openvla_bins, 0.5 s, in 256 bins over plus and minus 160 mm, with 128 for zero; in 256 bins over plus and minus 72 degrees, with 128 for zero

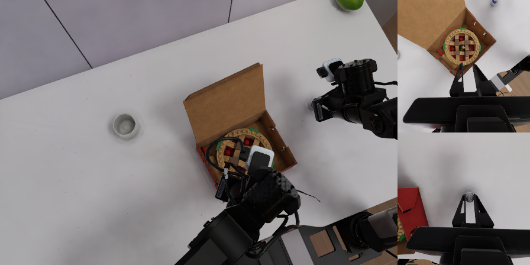R 304 -81 841, -16 -21 96, 94 -33 8, 17. L 102 93 693, 19 -29 94, 95 31 -10, 21. Camera 843, 0 -26 -97

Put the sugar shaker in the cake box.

129 127 127 128 128 128 0 70 103 93 141 170 135 54
